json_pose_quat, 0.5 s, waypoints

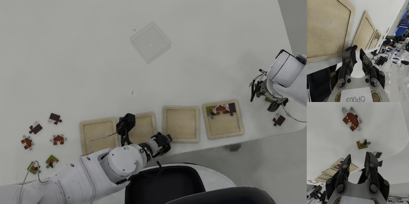R 415 -337 35, 1 2 -100, -71 -71 -2, 42. L 348 -22 29, 32 -64 -70, 31 -63 71, 7. Camera 131 59 1392, 24 -4 -97, -18 -98 0
{"right": {"position": [0.415, -0.337, 0.035], "rotation": [0.010, -0.924, 0.382, 0.000], "gripper": 0.042}, "left": {"position": [0.348, -0.022, 0.029], "rotation": [0.375, 0.898, 0.211, 0.090], "gripper": 0.007}}

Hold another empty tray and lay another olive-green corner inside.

{"right": {"position": [0.420, -0.366, 0.020], "rotation": [0.008, -0.967, 0.256, -0.003]}, "left": {"position": [0.345, -0.022, 0.026], "rotation": [0.374, 0.899, 0.210, 0.088], "gripper": 0.008}}
